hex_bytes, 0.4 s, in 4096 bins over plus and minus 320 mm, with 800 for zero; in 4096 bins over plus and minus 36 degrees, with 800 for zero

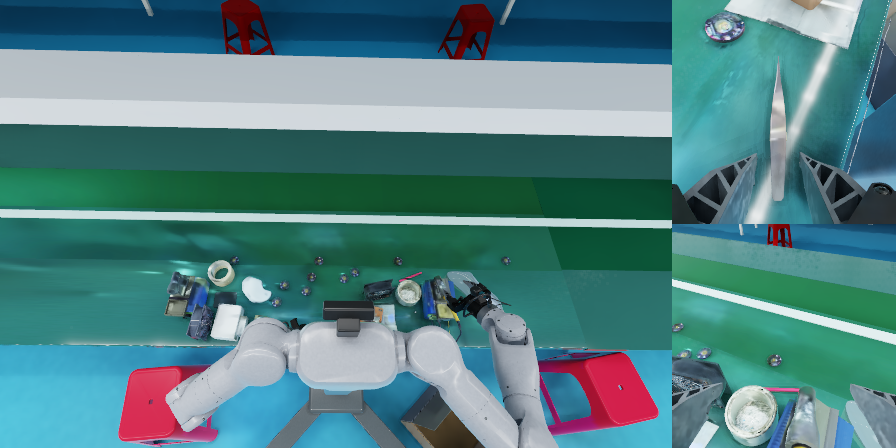R 440 1140 374, -31 57 76, 93 1 38, 82. L -69 1418 258, 51 82 24, 42 0 -91, 29. Camera 1436, 2 88 48, 100 -2 0

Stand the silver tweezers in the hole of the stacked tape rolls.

80080080080080080001E7F27F783580C8097D6A9A
